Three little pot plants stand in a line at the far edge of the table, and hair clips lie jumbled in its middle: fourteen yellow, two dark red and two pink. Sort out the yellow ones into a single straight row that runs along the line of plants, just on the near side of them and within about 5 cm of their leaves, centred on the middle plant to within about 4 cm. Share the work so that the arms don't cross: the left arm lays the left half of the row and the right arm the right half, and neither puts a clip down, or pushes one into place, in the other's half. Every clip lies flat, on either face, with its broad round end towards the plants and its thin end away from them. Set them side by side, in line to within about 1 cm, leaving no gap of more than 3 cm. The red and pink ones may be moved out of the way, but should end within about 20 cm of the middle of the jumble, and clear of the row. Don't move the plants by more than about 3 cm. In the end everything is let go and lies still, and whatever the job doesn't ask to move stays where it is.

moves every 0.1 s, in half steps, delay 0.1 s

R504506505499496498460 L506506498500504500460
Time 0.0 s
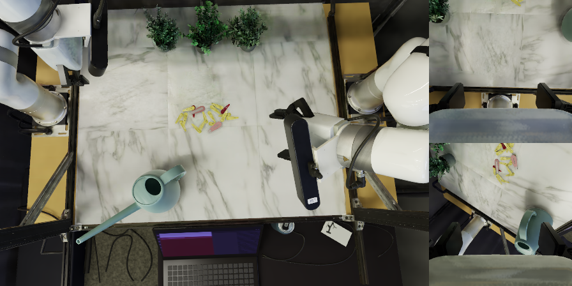C579 R533662285442576529526550418089 L423660327500600501494499600089

R509512511499492496460 L509514496500506500460
R524534538495480487460 L527542487500518500460
R538554558494466479464 L546564479500530500462
R553572582494458474476 L556588473500538504474
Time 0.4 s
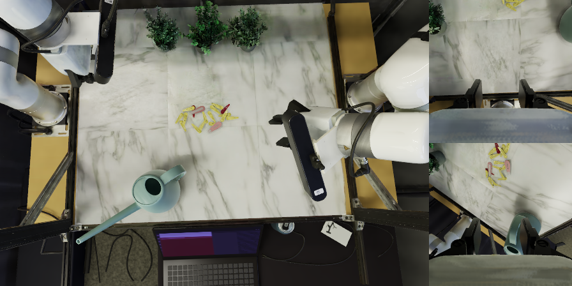C579 R537668291446583517544545422037 L430667325502600501507499600037

R559580588493454473487 L565598468500544504486
R537550560496476484500 L535566479500526504500
R535546555498478484500 L534564482501524504500
R528536536500476485500 L532540487500520500500
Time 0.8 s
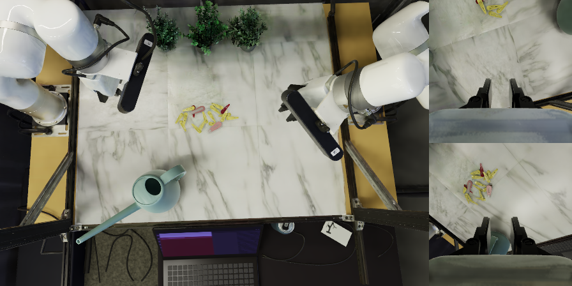C579 R547681305459591501572533439025 L441681320503600500532499595023

R535550555500476483500 L534566482500526506500
R526536539499478487500 L532540487500520500500
R536552557501476482500 L533564480500524504500
R552570576506454472500 L562580473500540500500
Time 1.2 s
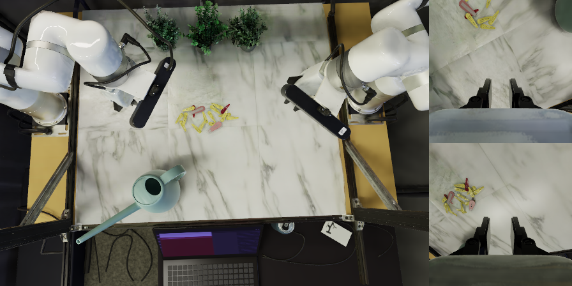C579 R553690314470595495586525456025 L449691316503600500548499588023

R563586591509452468500 L565606468501544504500
R560584590511452470500 L567606469501544504500
R554576580513460473500 L567604469501544504500
R549566569512466476500 L567606469500544504500
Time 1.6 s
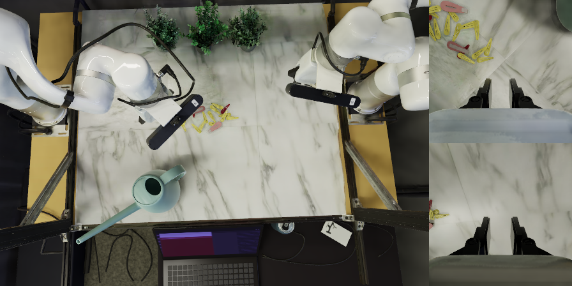C579 R565706333493600497599507492025 L464712310502600500575499566023

R532542541507478484500 L560592472499538503500
R516524519503492492500 L550580475501532502500
R506508509 L533550485501522502500
R503504503 L516528491501510502500
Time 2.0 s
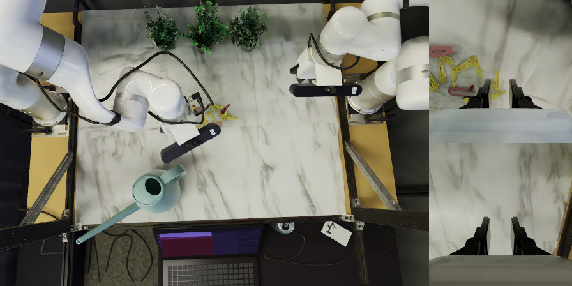C579 R569712339500600500600500503025 L474728305500600500589500546023

L509508496
hold
hold
hold
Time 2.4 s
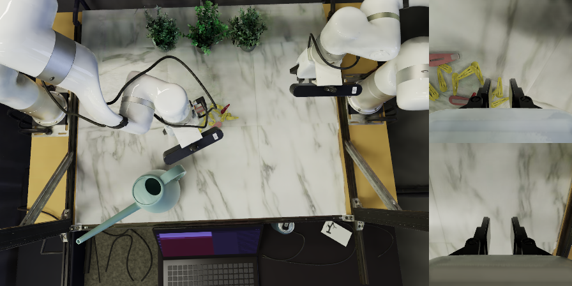C579 R569712339500600500600500503025 L475729305500600500589500545023

L497508499
L497516497
L491528495
L491534493
L492530497
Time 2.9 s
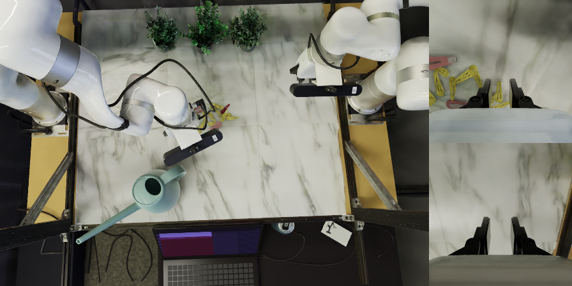C579 R570712339500600500600500503025 L474734303501600500589499545023

L496524500
L498512501
L496504501
hold
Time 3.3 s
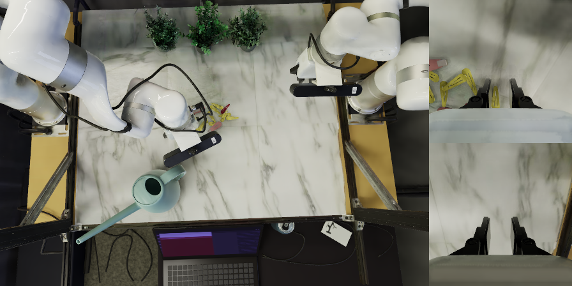C579 R570712339500600500600500503025 L474737303500600500589500545023

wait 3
L501502502
hold
L501502502
L501504502
L501506504
L501504502
L501502502
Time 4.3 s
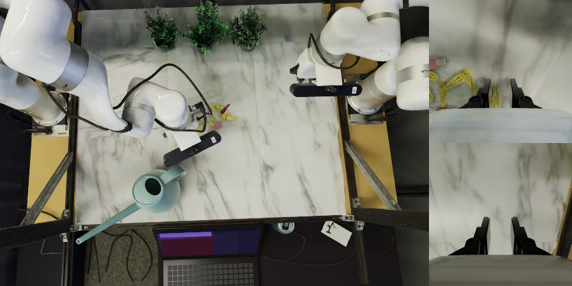C579 R570712339500600500600500503025 L474738304500600500589500545023

L501502502
L501502502
L501504504
L501504504
hold
L503502501
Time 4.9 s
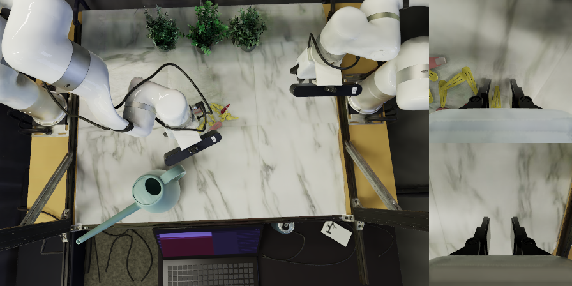C579 R570712339500600500600500503025 L474738305500600500589500545023

L503504501
L501504502
hold
L501502502
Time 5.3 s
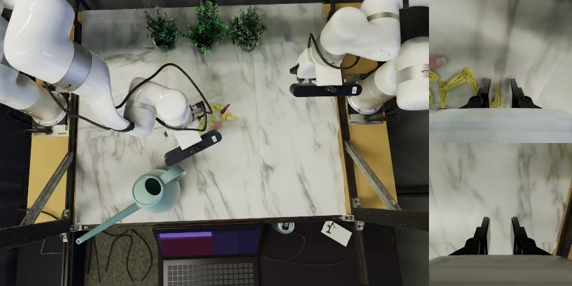C579 R570712339500600500600500503025 L474739305500600500589500545023

L501502502
L501504504
L501504504
hold
L501502502
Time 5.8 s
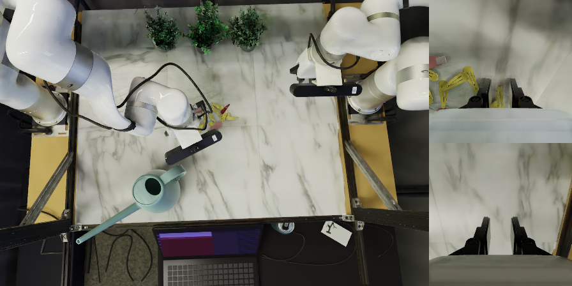C579 R570712339500600500600500503025 L475740305500600500589500545023

L501504502
hold
L501502502
L501502504
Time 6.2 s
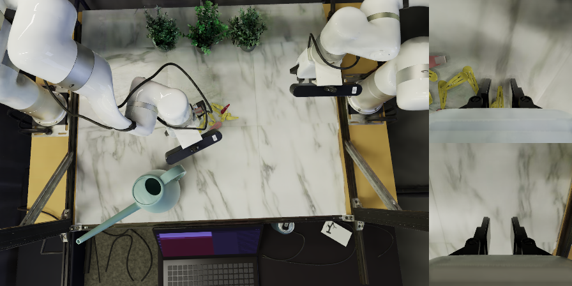C579 R570712339500600500600500503025 L475740306500600500589500545023

hold
L501504502
L501504502
hold
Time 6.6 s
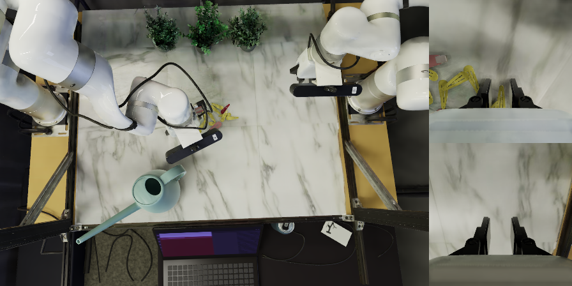C579 R570712339500600500600500503025 L475741306500600500589500545023

L501504502
L501504502
L500500500
L500500500
